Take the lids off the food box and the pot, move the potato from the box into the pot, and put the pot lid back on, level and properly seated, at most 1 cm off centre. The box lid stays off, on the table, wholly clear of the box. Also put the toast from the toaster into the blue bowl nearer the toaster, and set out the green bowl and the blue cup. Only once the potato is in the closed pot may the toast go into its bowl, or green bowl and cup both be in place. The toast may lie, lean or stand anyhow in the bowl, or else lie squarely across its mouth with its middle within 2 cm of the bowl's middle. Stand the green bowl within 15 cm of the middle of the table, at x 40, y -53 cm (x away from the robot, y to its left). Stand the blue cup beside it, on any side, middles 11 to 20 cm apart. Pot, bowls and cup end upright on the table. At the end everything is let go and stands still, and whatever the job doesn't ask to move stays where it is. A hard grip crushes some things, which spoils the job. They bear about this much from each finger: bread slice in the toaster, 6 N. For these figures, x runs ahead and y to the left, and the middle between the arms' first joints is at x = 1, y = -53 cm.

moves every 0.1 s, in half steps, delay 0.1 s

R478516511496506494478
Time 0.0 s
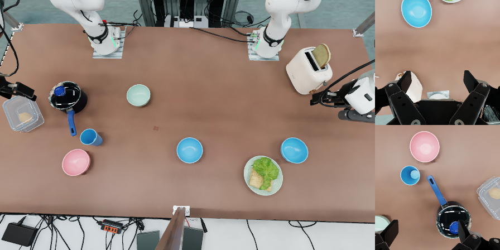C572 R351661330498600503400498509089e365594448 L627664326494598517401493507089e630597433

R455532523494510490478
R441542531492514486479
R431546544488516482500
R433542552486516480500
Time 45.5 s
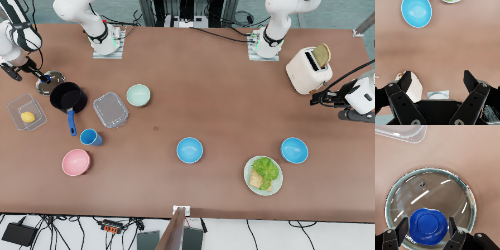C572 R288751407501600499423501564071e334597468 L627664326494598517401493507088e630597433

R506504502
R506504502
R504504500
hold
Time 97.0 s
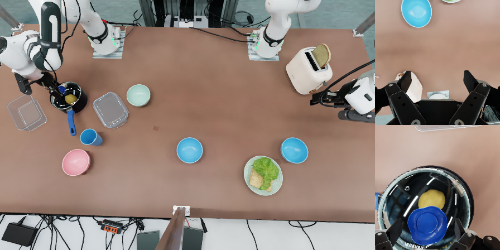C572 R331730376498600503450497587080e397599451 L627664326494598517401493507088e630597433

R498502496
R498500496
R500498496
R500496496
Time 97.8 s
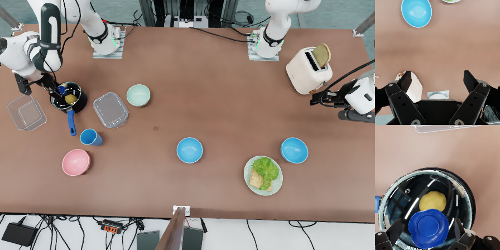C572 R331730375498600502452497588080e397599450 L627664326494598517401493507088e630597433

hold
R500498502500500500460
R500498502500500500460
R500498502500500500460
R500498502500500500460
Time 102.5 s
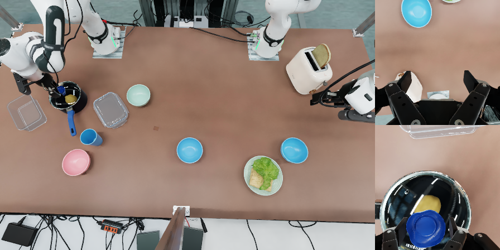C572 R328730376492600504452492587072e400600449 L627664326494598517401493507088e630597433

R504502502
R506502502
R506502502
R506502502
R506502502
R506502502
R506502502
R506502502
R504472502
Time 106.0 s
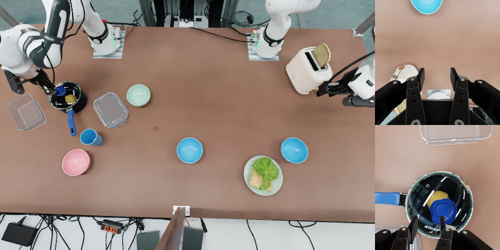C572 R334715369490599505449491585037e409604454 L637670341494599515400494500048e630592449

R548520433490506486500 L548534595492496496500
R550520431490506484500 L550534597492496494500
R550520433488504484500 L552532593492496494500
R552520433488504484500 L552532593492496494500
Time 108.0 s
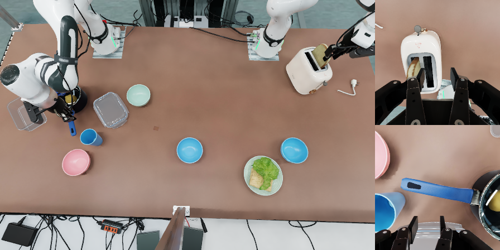C572 R358723336499600498444501583037e402606438 L672693400496600506402497480048e621598500

R549504443490506488500 L542528577490496492500
R539504453492508490500 L529522557492498492500
R533504459492508492500 L523518549492498494500
R529506461494508494500 L521516542492500494500
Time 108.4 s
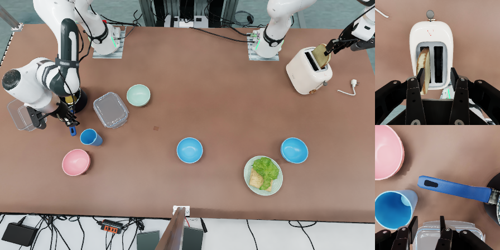C572 R363723330502600496444505583037e401607435 L677696410497600504403498476048e616602506

R529506463494508494500 L521514540494500494500
R529506465494506496500 L521514536494500494500
R527506469494506496500 L517512532494502494500
R525504471496508496500 L515510528494502492500
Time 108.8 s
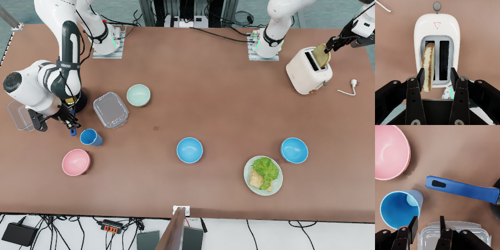C572 R365724327503600495444506582037e401608434 L680698415497600503403498474048e614604509

R523504473496508494500 L513508524494502492500
R521504473496508494500 L513508524494502494500
R521504473496508494500 L513508522494502494500
R521504475496508494500 L513508522494502494500
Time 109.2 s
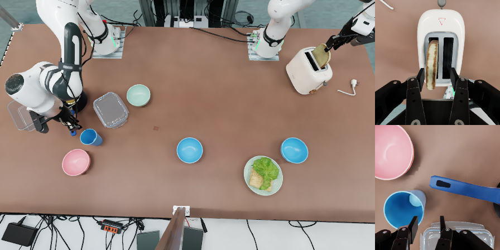C572 R366724326503600494443506582037e402609433 L682699418497600502404498474048e612605510

R522504479496508494500 L508506516496502494500
R520502482496508494500 L504504512496502494500
R520502484496508494500 L504502508496504494500
R520502484496508494500 L504502506496504494500
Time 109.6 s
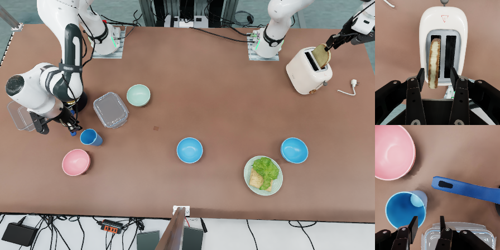C572 R367724325503600494443506582037e402610432 L682700419497600502404498473048e612605510

R520502484496508494500 L504502506496504494500
R514502486496506496500 L504502506496504494500
R508502490 L502502506496502494500
R502500494 L500500506
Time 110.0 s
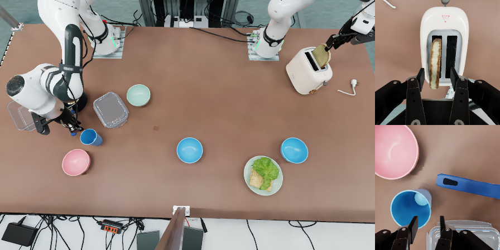C572 R369724323505600493446509584037e402610432 L683700419499600501403499474048e611606511

L498500504
hold
hold
hold
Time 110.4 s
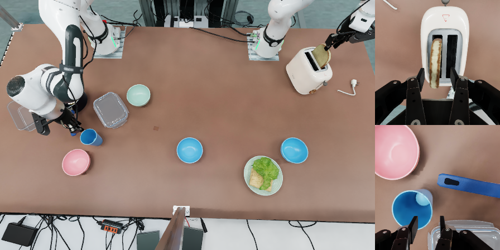C572 R369724323505600493446509584037e403610432 L683700420500600499403500475048e609608513

hold
hold
hold
hold
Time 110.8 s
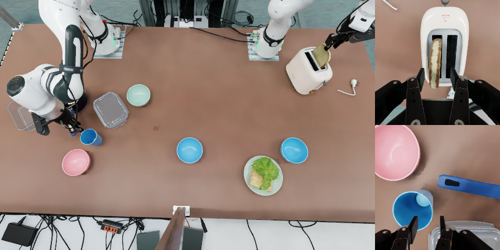C572 R369724322505600492447509584037e403610431 L683700420501600499403500475048e609608514

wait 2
R502524502 L502522500
R502544500 L502540502
R500558500 L502552504
R494550502 L502546504
R490546502 L502540504
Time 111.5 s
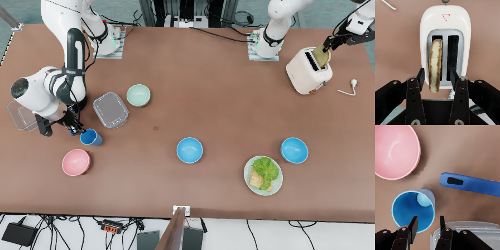C572 R370729322506599492448510585037e403612430 L683704420501600499403501475048e610607513

R492538500 L504534504
R496534498 L504532502
R496528498 L502530502
R496526498 L502528502
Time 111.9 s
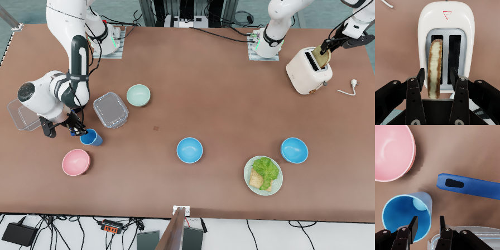C572 R370734322505600492448509585037e404614427 L683709420501600499403501475048e611606511

R496522498 L502524504
R496522496 L502524504
R496522496 L502524504e518492494
R496518496 L502518504e518494496
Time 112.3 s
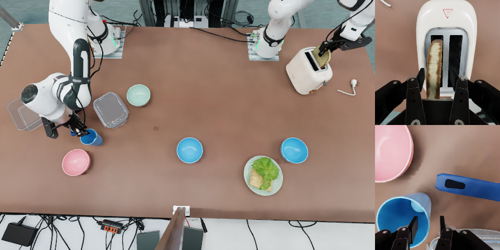C572 R370738322505600492448509585037e405616426 L683712420501600500403501476048e611605510

R496512496 L502514502
R498506496 L498508498
R498502496 L498506496
R500500494 L498504494
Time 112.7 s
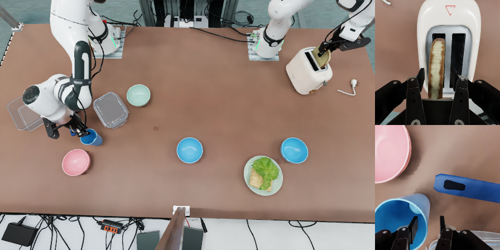C572 R369739322505600492448509585037e405617425 L683713421501600500403501475048e612605510

R498500496 L498504494
R498500496 L498504496
L498504496
hold
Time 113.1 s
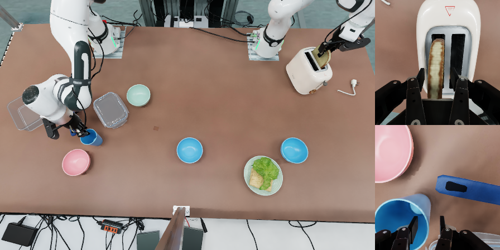C572 R369739322505600492446510584037e405617425 L683714421500600500403500475048e613604509

hold
hold
hold
hold
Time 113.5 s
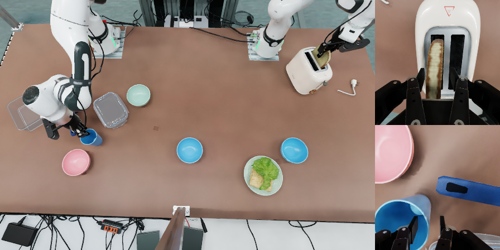C572 R369739322505600492446509584037e405617425 L683714420500600500403500475048e613604509

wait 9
R502500502500500498464 L498500502500500502472
R502500502500500498464 L498500502500500502472
R500500500500500500466 L498500502500500500473
R500500500500500500483 L498500502500500500490
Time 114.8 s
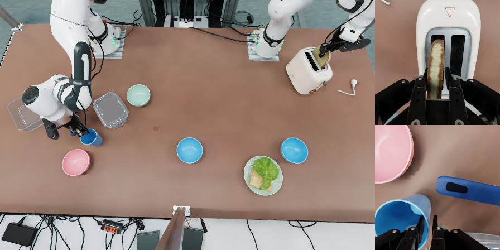C572 R369739321505600492447510584012e405617425 L683714420500600500403500474025e614604509

R500500502500500500494
R498502506502500500495
R498502506502500500495
R498502506
R498502506
R500502506
R500502506
R502472506
R504444506
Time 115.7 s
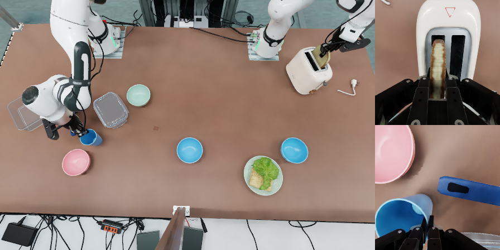C572 R369739321505600492447510584006e405617425 L683714420500600500403500474020e614604509

R506436506500498500495
R534424505498492502495 L498478502
R564424510498486500495 L498458502
R568436512498488500495 L500454500
